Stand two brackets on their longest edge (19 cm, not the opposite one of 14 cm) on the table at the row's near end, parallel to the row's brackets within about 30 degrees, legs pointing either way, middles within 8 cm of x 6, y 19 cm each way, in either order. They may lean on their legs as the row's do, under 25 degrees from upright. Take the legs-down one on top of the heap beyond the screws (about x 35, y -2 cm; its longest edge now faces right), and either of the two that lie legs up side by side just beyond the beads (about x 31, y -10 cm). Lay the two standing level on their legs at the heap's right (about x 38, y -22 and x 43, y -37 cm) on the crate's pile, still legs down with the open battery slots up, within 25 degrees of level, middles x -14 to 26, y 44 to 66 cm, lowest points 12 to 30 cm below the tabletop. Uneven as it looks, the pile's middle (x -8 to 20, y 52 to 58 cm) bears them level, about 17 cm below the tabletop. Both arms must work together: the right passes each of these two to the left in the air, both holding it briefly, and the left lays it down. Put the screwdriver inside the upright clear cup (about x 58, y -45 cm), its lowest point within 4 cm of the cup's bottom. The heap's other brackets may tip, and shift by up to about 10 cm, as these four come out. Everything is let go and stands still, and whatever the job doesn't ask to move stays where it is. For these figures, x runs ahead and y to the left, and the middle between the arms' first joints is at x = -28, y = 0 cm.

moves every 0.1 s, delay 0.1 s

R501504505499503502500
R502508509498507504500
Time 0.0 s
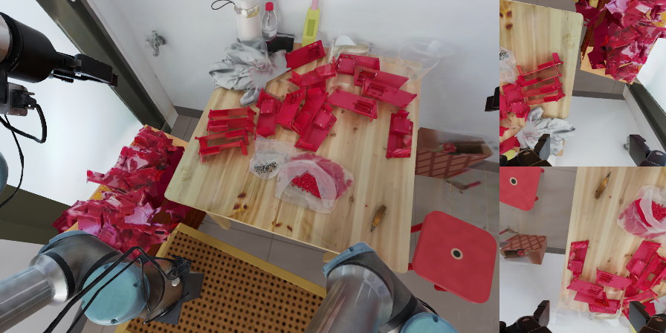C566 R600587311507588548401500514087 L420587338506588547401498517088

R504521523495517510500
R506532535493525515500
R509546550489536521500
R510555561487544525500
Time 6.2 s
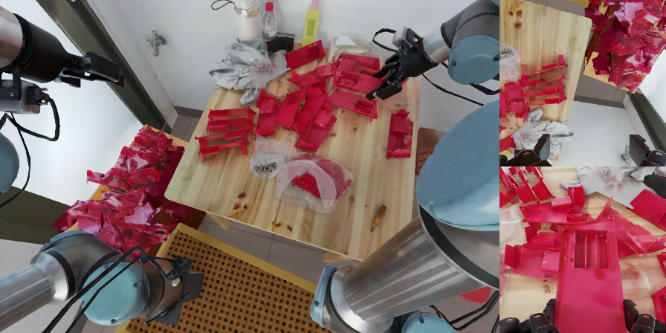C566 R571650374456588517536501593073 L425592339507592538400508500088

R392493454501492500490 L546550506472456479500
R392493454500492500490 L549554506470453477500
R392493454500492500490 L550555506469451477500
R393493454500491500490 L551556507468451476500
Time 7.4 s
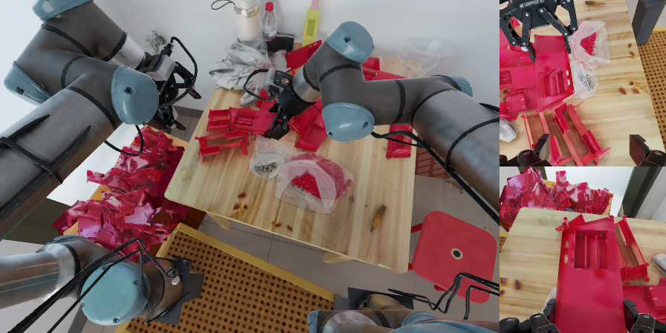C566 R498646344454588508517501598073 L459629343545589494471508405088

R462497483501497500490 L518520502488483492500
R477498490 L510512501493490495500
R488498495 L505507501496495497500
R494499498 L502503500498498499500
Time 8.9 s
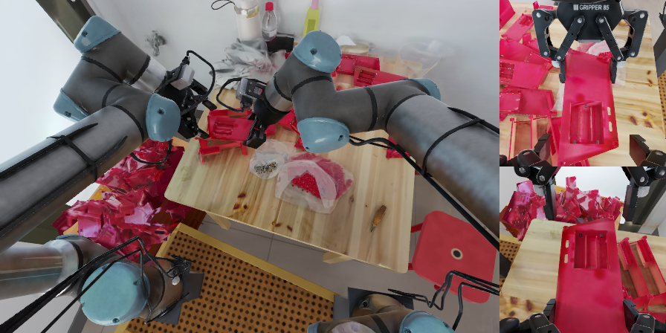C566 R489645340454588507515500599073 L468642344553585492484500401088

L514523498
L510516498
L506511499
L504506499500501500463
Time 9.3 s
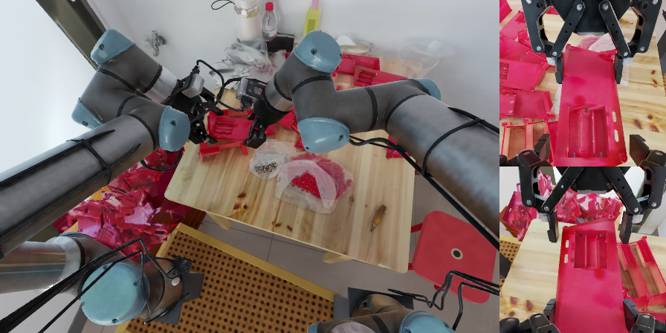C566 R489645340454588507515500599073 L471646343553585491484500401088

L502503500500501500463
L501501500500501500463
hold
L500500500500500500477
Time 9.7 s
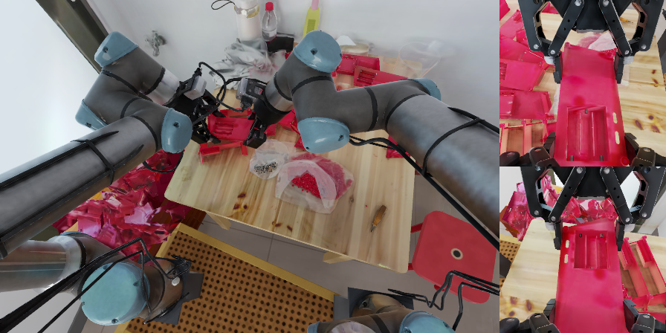C566 R489645340454588507515500599073 L471646343553585491483500401074

L500500500500500500477
L501500500500500500477
hold
R499500500499500500514
R499500500499500500514
R499500500500500500514
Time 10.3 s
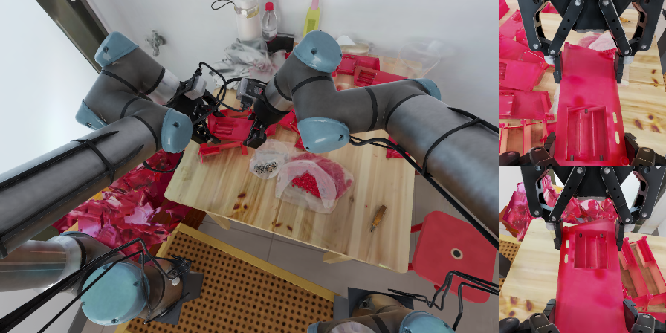C566 R489645340454588507515500599073 L471647343553585491483500401074

R499500500500500500514
R503494500500500500512
R507488499
R518472499 L493500501
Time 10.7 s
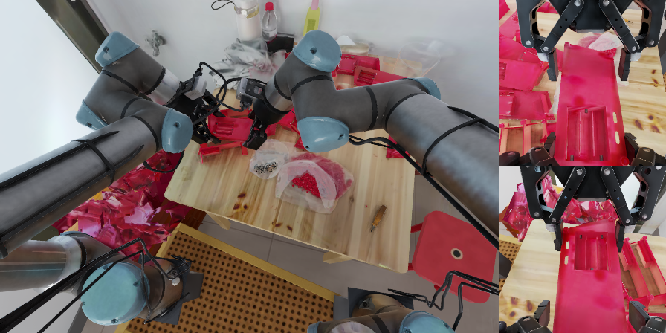C566 R489645340454588506515500599087 L472647343553585491483500401074

R527458500 L486500501
R547463510501503501500 L466502503
R564472519501505501500 L448503505
R580488531501508502500 L426503507
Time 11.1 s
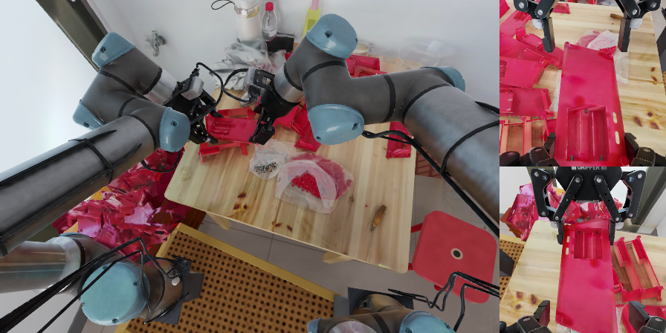C566 R499637342453588508517500599087 L465647344552585491483500401074

R591501539501510502500 L410504508
R597511545501511502500 L399504509
R601516548501512502500 L392505509
R603521549501512503500 L388506509
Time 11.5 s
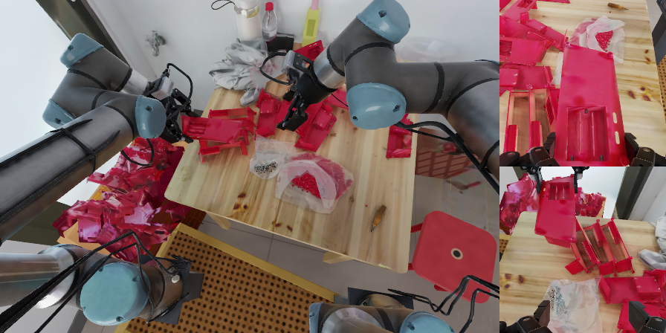C566 R518637350453587512524500597087 L445648346552585491483500401074

R604522549501512503500 L387506508500499500490
R605522550501512503500 L386506508
R605523550501512502500 L385507508
R604524550501512502500 L386508508
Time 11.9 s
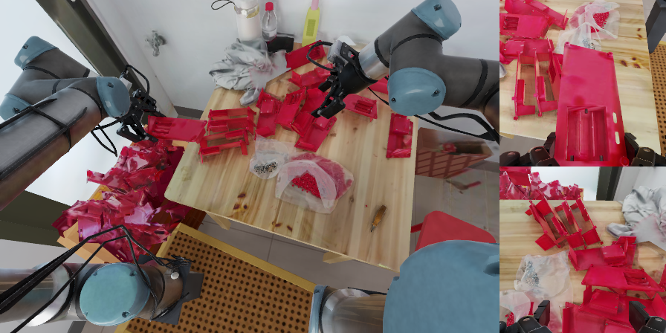C566 R546643364452586518535500594087 L415650349552585491484500401074

R603526549501512502500 L388509508
R598533547501511502500 L394515507
R593539544501509502500 L400521507
R583546539500507501500 L409531506500499500490
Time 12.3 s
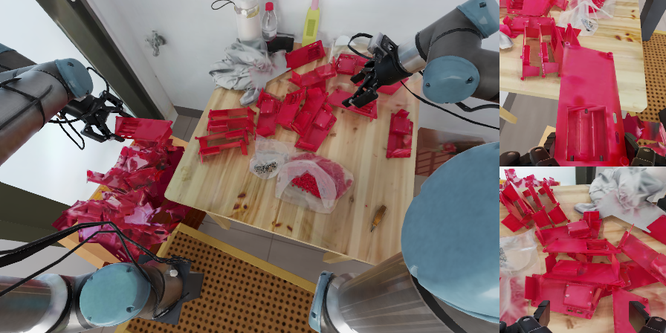C566 R569651375453585523543500590087 L390653351553585492484500401074

R574551534500505501500 L418539505
R557546526 L429550505
R543540520 L438558504
R528528513 L450569503
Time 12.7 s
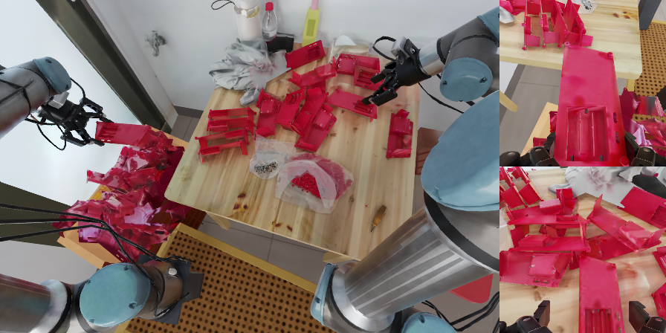C566 R583660381453585524546501589087 L374662353553585492485500401074

R516517508 L459577502
R509509504 L471588501
R505505502 L480597501
R503502501 L488598499
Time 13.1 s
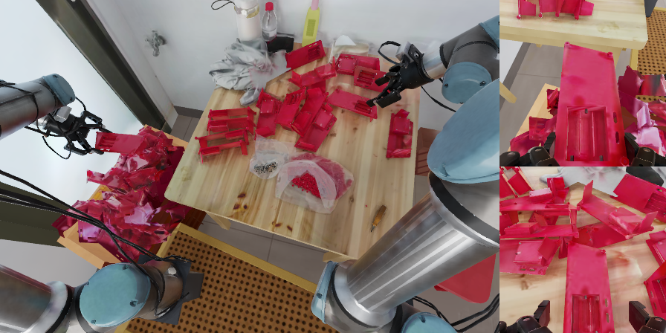C566 R587664383453585524546501589087 L365681354553585492485500401074

R502501501 L494595499
L497578498
L499561498
L499540498
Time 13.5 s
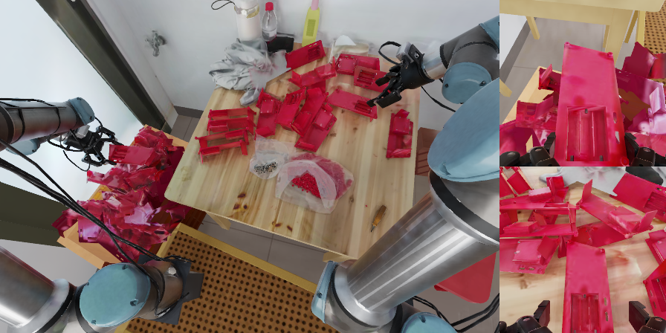C566 R587665383453585524546501589087 L363702354553585492485500401074

L499524498
L499513498
L499507498
L500503498
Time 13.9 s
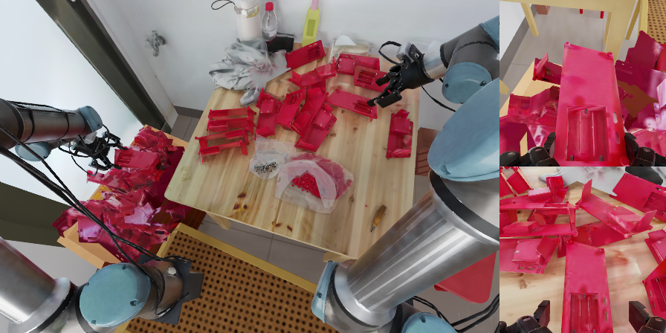C566 R587665383453585524546500589087 L363708354553585492485500401074

L500502499
L500500499
hold
hold
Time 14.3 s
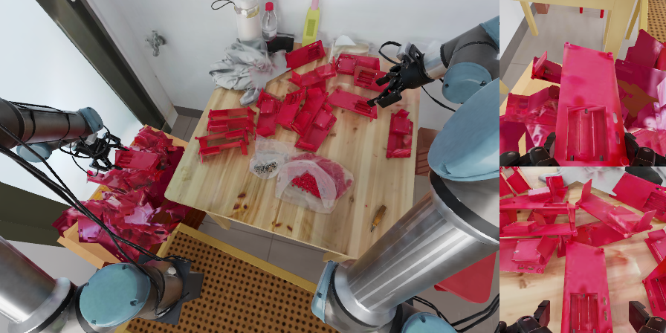C566 R587665383453585524546500589087 L363709354553585492485500401074

hold
R499507499 L500505500
R499514499 L500512500
R499530499 L500526500
R498543498 L500538500
R499545499 L500540500
R499543499 L500538500
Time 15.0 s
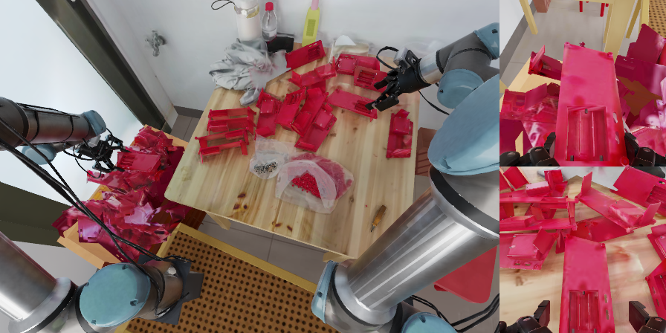C566 R587672383453585524546500589087 L363715354553585492485500401074

R499537499 L500532500
R499531499 L500526500
R499522499 L500518500
R499514499 L499511501
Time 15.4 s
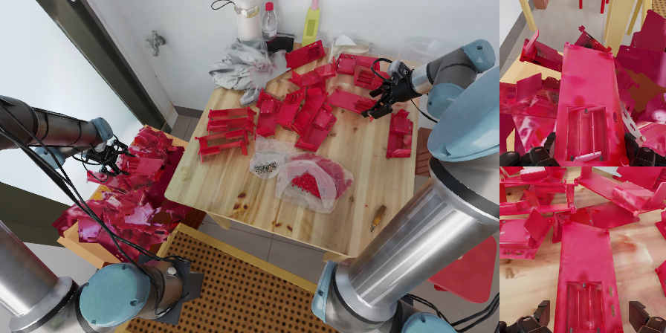C566 R587681383453585524546500589087 L363723353553585492485500401074

R499508499500499500463 L499506501500500500515
R498505499500499500463 L500502501500500500515
R499502499500499500463 L500501501500500500515
L500500501500500500515
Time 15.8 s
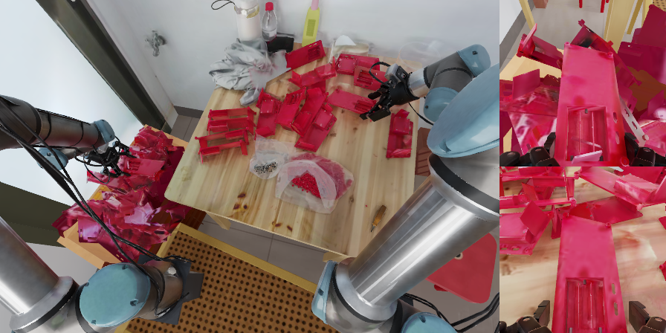C566 R587682383453585524546500589074 L363724353553585492485500401080

R499500499500500500475 L500500501500500500508
R499500499500500500476
R499500499500500500476
R499500499500500500476
hold
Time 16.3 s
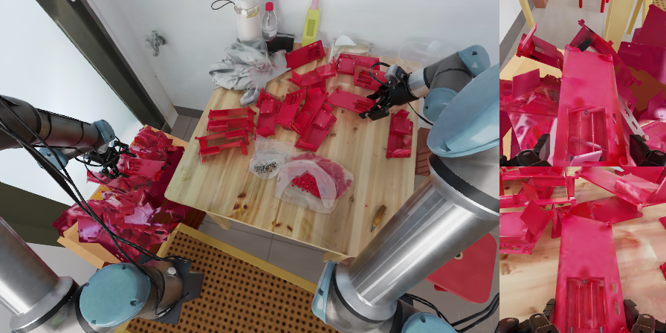C566 R587682383453585525546500589073 L363724353553585492485500401088

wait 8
R503495497 L498493501
R506490495 L496487501
R512475492 L490468502
R517461490 L484451503
R515440492 L485432502
